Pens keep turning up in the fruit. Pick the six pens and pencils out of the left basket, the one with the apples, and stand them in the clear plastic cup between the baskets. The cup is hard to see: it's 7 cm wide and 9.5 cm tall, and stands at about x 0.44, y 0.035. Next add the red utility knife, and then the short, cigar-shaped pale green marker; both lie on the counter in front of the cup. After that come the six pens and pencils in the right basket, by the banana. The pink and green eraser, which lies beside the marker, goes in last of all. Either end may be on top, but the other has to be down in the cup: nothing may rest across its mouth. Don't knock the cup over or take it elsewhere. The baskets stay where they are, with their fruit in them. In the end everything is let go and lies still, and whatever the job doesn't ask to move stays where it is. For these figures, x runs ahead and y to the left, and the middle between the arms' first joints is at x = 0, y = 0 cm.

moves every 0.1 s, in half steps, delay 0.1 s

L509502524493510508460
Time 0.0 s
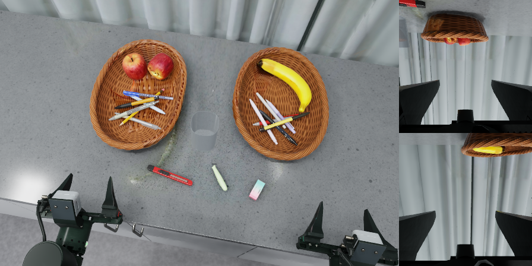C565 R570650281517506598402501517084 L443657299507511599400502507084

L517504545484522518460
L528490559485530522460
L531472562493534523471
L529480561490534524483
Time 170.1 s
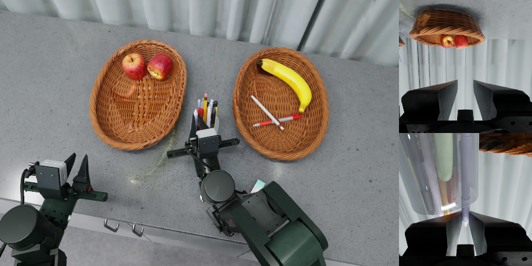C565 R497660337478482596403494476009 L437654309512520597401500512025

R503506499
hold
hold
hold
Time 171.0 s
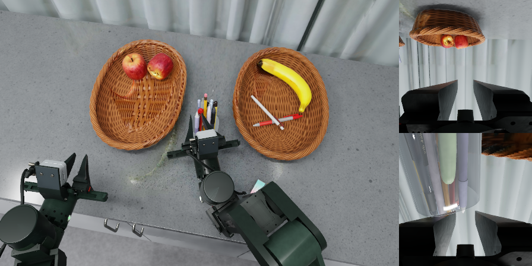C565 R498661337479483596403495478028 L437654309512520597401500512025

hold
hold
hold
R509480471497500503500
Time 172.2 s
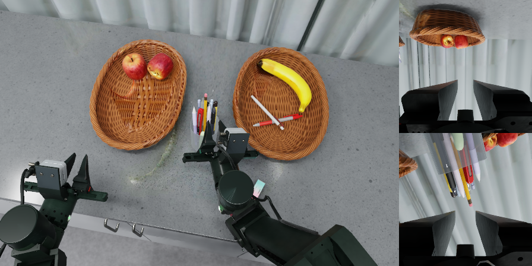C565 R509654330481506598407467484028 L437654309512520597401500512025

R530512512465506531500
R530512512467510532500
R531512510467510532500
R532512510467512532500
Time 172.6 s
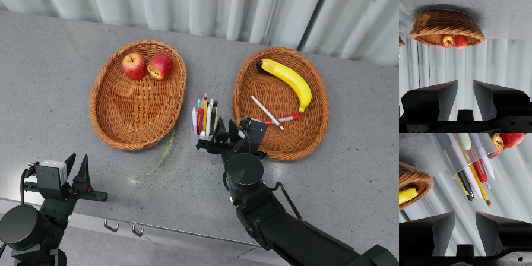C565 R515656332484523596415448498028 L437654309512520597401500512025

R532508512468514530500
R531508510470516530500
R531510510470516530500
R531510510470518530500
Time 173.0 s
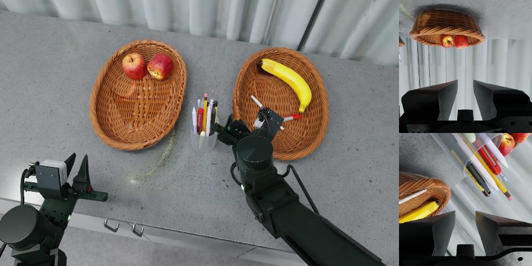C565 R521657334487539591426435517028 L437654309512520597401500512025

R531508510470520528500
R529506507472522529500
R531506508473522527500
R531508510473524527500
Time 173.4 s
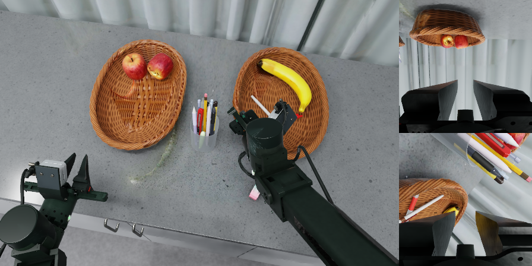C565 R527658337490553584442428538028 L437654309512520597401500512025

R529510509473526527500
R529512507473526525500
R529510507473528525500
R529510507473528525500
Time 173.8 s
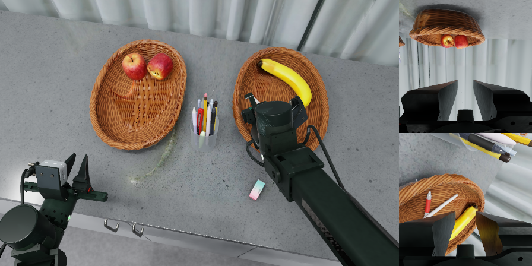C565 R533659339493565576461428558028 L437654309512520597401500512025

R529510507474528523500
R529510507474530523500
R529512507473532521500
R530512505474532521500
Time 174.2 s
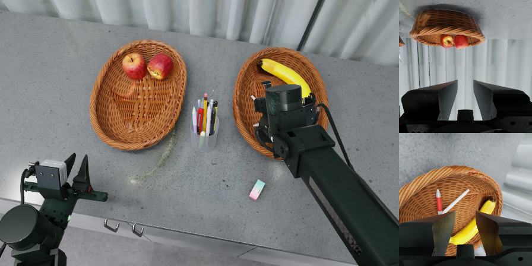C565 R539660341496575566483435574028 L437654309512520597401500512025

R530512505474532521500
R528512505475534519500
R528512505475534519500
R527516502474534517500
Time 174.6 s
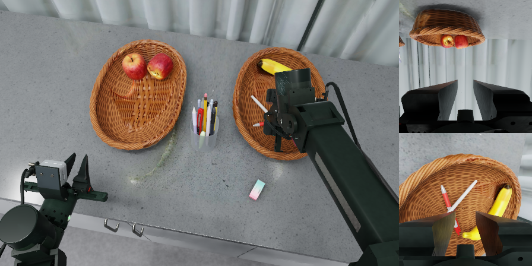C565 R544661343498584554507446584028 L437654309512520597401500512025

R529518503474536517500
R525522501474536515500
R523524499474536515500
R523524499474538515500
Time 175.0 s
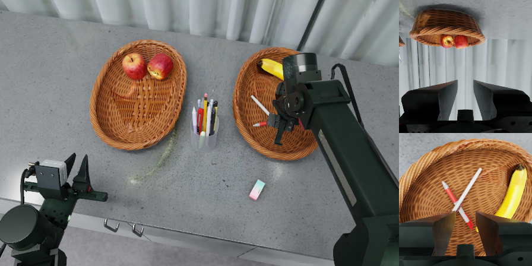C565 R549664345499591542531461587028 L437654309512520597401500512025

R521526498475538513500
R520528498475538513500
R516532497475538513500
R513532493476540511500
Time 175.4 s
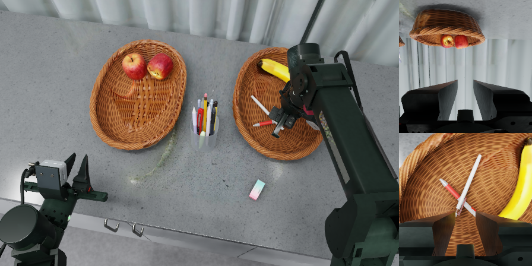C565 R553668346499596529552476582028 L437654309512520597401500512025

R511534493474540511500
R507534492474540509500
R507534490474540509500
R504524487482526505500
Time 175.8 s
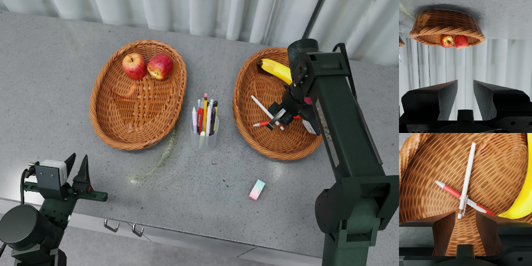C565 R554673347498599517572490569028 L437654309512520597401500512025

R502522486486516504500
R500520492489512501500
R502524494489512501500
R502524492489512501500
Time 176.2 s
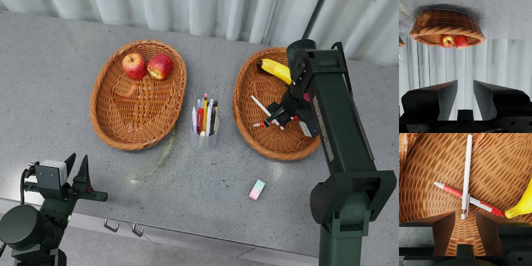C565 R555676347497599511579496561028 L437654309512520597401500512025

R502520492491510501500
R502520492491510501500
R502518492491508501500
R500514492494506500500
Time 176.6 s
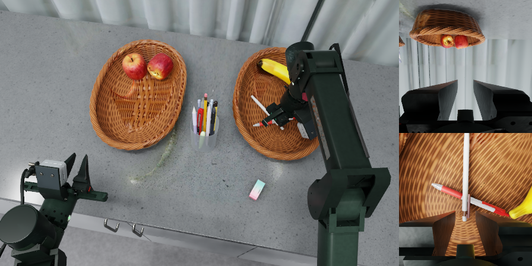C565 R555679347497600507582499557028 L437654309512520597401500512025

R500508492
R500506494
hold
hold
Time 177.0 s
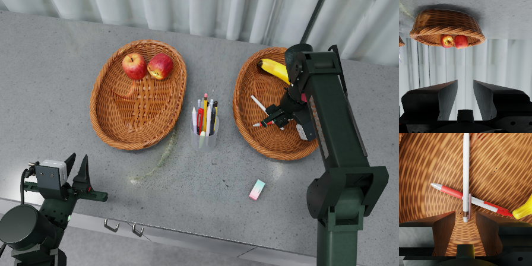C565 R555681346496600506583500556028 L437654309512520597401500512025

hold
hold
hold
hold
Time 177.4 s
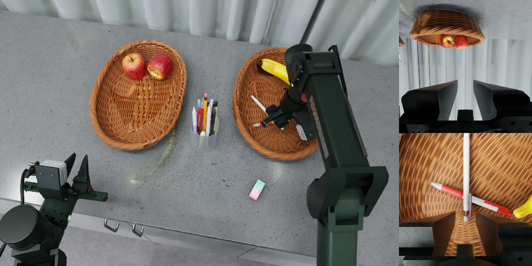C565 R555681346496600505583500555028 L437654309512520597401500512025

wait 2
R502504501
R502510501
R499514502
R501514504
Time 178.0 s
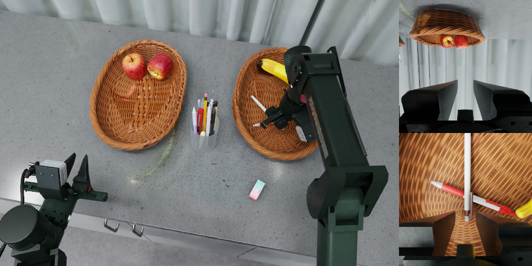C565 R555682345497600504583500555028 L437654309512520597401500512025

R501514504
R501514504500500500500
R501514504
R501518504
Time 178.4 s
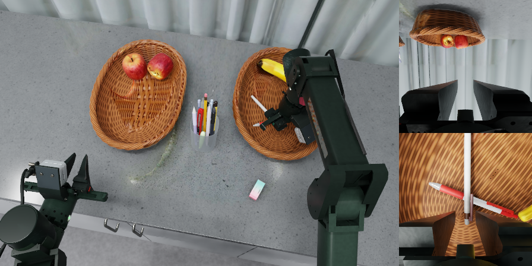C565 R555684345497600504583500555028 L437654309512520597401500512025

R499522502
R499516502
R499510502
R501506503
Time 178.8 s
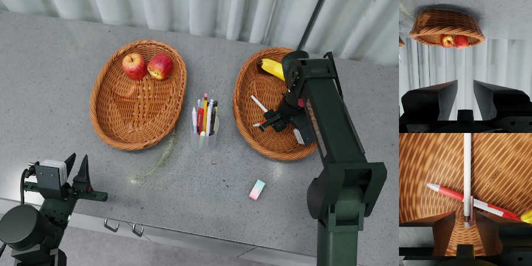C565 R555686345497600504583500555028 L437654309512520597401500512025

R501506503
R501506503
R501506503
R499504502
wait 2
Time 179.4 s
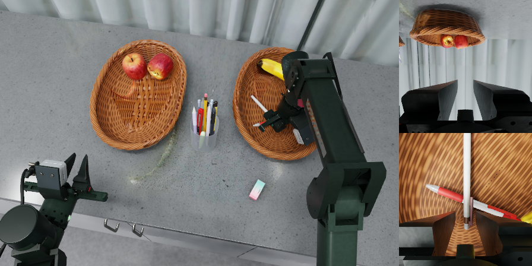C565 R555687346497600504583500555028 L437654309512520597401500512025

hold
R500502500500500500473
R500502500500500500473
R500500500500500500486
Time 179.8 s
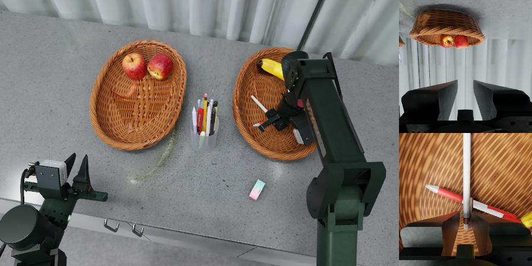C565 R555687346497600504583500555012 L437654309512520597401500512025

R501500498500500500494
R501500498500500500494
R501500498500500500494
R501470498501498498494
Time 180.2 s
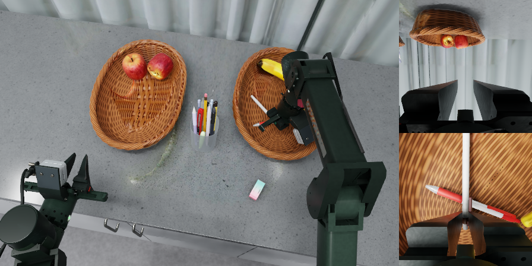C565 R555687346497600505583500555008 L437654309512520597401500512025

R501438498503496497494
R501422498507488492494
R499424496511480487494
R501422496514476483494
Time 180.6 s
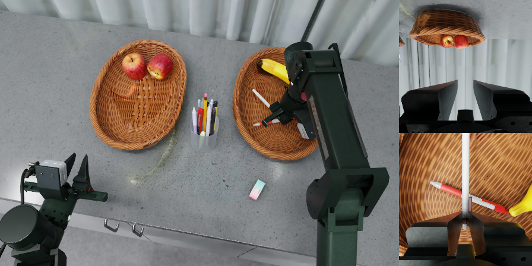C565 R556677346500600507581496558008 L437654309512520597401500512025

R502420501518476483494
R502450501512484489494
R501478503506492494494
R503496503
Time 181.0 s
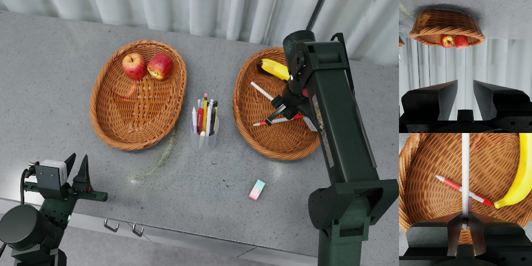C565 R555666345507599515573485567008 L437654309512520597401500512025

R501496503
R501496503
R499496502
R499496502
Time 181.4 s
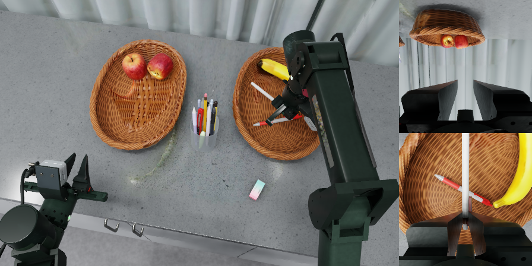C565 R555666345507599515573484567008 L437654309512520597401500512025

R499496502
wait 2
R501484503505488491494
R501470503508476482494
R503460503512468474494
R501458503513464473494
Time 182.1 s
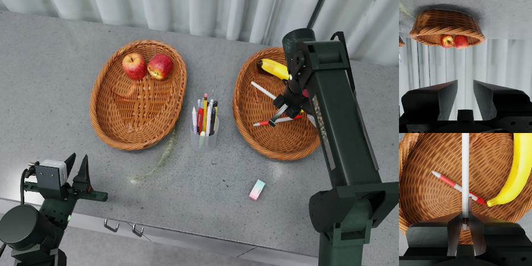C565 R556663346513597519565477573008 L437654309512520597401500512025

R501460504513464473494
R503460505513464473494
R505460506513466473494
R505458506513466473494
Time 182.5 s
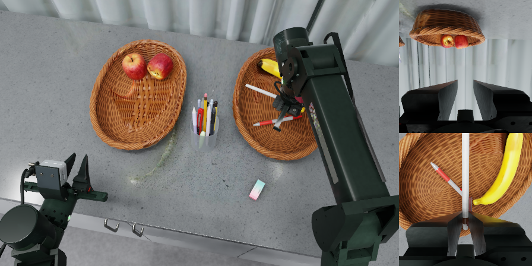C565 R555654346523592532539461584008 L437654309512520597401500512025

R502456507513466473494
R502458507513464473494
R499458504513464471494
R495458503513464471494
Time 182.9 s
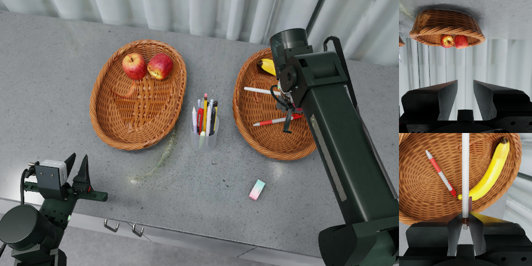C565 R555648345529586542516452586008 L437654309512520597401500512025

R489458501515466471494
R484460499515466473494
R478466497515466473494
R476468497515464473494
